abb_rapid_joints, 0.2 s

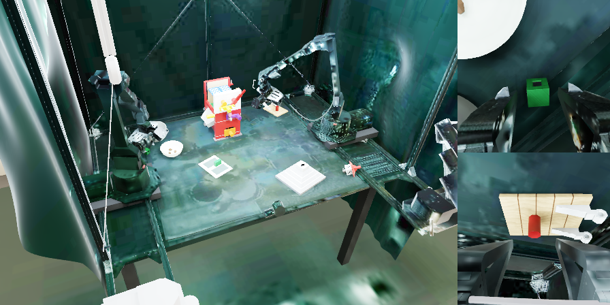R joints -48 16 25 -28 66 -49, 300 -320 59, 14 -48 -87, 96 30 -1, 44. L joints 66 -6 55 1 41 112, 208 377 29, -1 0 -100, -66 75 1, 43. Camera -1021 484 936, 73 -30 -62, -38 -93 0
T_ROB_R: MoveAbsJ [-47.6,16.1,24.7,-28.3,65.5,-48.5], vmax, fine, tool0;
T_ROB_R: g_MoveTo 44.2;
T_ROB_L: MoveAbsJ [65.9,-5.7,54.8,0.8,40.6,112.3], vmax, fine, tool0;
T_ROB_L: g_MoveTo 43.1;

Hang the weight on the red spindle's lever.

T_ROB_R: g_MoveTo 44.9;
T_ROB_L: MoveAbsJ [65.6,-4.1,55.4,0.9,38.4,111.6], vmax, fine, tool0;
T_ROB_L: g_MoveTo 42.6;
